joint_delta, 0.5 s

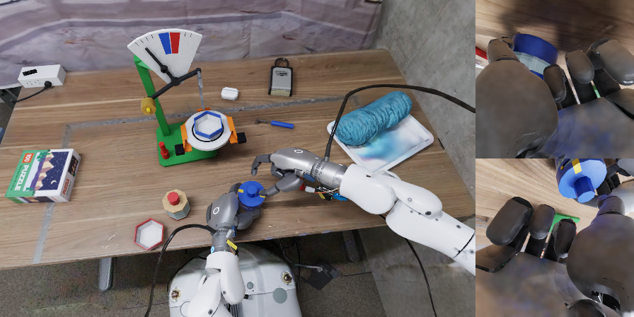R joints -75 -66 -8 -124 -8 5 15, 405 -104 118, -9 55 -83, -99 -17 -1, 47, tips -48 -137 237, -46 -194 238, -14 -136 142, 7 -136 145, 23 -142 130. L joints 68 19 55 -116 37 48 25, 396 -77 15, 34 -58 -74, 87 50 0, 62, tips -43 129 233, -44 207 234, -12 139 144, 10 141 147, 28 145 133. Camera 98 -4 788, 50 -7 -86, -13 -99 0

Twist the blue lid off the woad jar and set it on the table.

R505505492503493499499501t500500500i500501500m500500500l500500500 L500501500500500500499457
